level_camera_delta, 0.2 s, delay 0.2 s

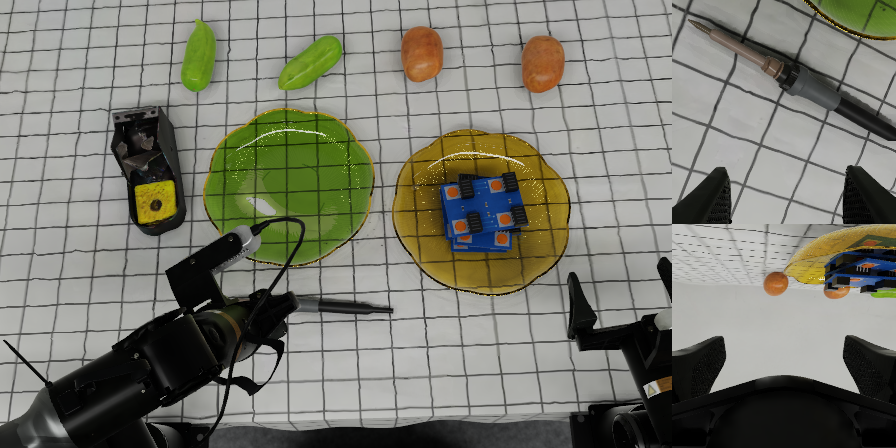R 299 730 190, -12 26 96, -99 5 -14, 100. L -129 709 135, 12 95 30, 88 -24 41, 44. Camera 861, -5 94 34, 100 5 0

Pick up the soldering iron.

L507522513486471496498
